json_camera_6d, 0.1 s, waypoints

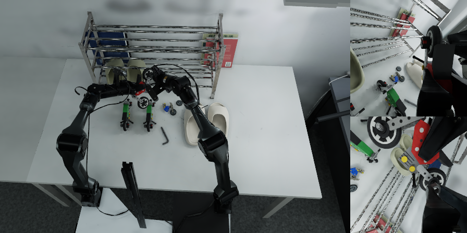R -97 -180 1294, -54 -29 79, -46 -69 -56, 16. L -156 -142 1321, 84 -19 50, 54 30 -79, 23. Camera 1351, -1 -51 -86
{"right": {"position": [-0.097, -0.180, 1.294], "rotation": [-0.705, 0.667, -0.241, -0.458, -0.688, -0.563], "gripper": 0.016}, "left": {"position": [-0.156, -0.142, 1.321], "rotation": [0.002, -0.935, -0.355, 0.539, 0.300, -0.787], "gripper": 0.023}}

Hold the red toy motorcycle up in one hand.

{"right": {"position": [-0.098, -0.181, 1.292], "rotation": [-0.707, 0.666, -0.237, -0.455, -0.685, -0.569], "gripper": 0.000}, "left": {"position": [-0.156, -0.142, 1.321], "rotation": [0.010, -0.937, -0.350, 0.539, 0.300, -0.787], "gripper": 0.000}}
